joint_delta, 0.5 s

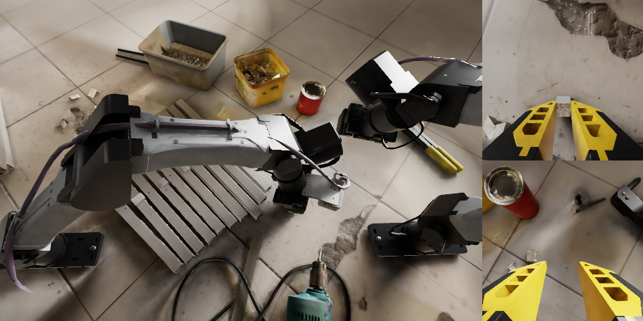R joints 38 72 45 -44 23 48, 243 -291 99, 48 -11 -87, -24 -97 -1, 43. L joints -76 144 121 -49 15 32, 91 -151 16, -18 -36 -92, -93 37 4, 18. Camera -86 0 547, 49 -2 -87, -3 -100 1

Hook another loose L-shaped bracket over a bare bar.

R523513502502507523501 L506358449405479426482
